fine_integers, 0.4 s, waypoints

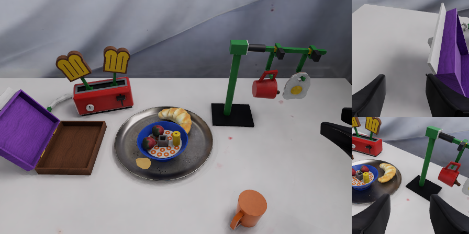R 265 -249 247, 82 47 -32, 53 -84 10, 41. L 319 446 137, 87 24 -43, 26 -97 -2, 42. Camera 17 -5 497, 73 0 -68, -1 -100 -1
26480,-24936,24670,-22594,-7312,-16592,4135,31949,44630,13725,-25059,-3114,-15853,4174

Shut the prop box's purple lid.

26548,-24985,24628,-22578,-7166,-16465,4246,33023,44854,13361,-25124,-3088,-15845,0
